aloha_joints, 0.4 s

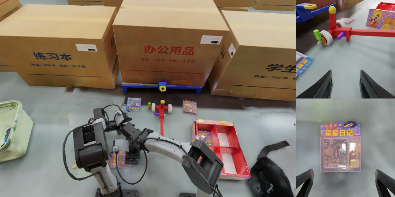R joints 57 106 73 -36 -14 -37, 196 166 70, 0 41 -91, 99 9 4, 98. L joints 21 106 55 -23 69 74, 362 169 94, 42 -84 -35, -89 -45 0, 44. Camera -57 55 863, 62 2 -79, 5 -100 1
[0.364, 1.854, 0.954, -0.408, 1.201, 1.286, 0.44, 0.987, 1.856, 1.266, -0.624, -0.237, -0.647, 0.99]

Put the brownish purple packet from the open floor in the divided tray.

[0.364, 1.854, 0.954, -0.408, 1.201, 1.286, 0.45, 0.981, 1.858, 1.268, -0.639, -0.278, -0.640, 1.00]
